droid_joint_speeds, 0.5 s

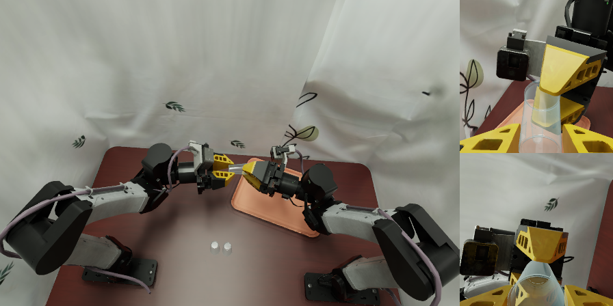R joints 32 81 22 64 -43 83, 236 -25 227, 26 96 6, 18 1 -98, 30. L joints -31 79 27 51 49 0, 234 21 229, 17 -98 -2, -98 -17 1, 25. Camera -138 4 871, 55 3 -83, 8 -100 2

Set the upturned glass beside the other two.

[0.00, 0.00, -0.02, 0.04, 0.00, 0.02, 0.26, 0.00, 0.00, 0.00, 0.00, 0.00, 0.00, 0.75]
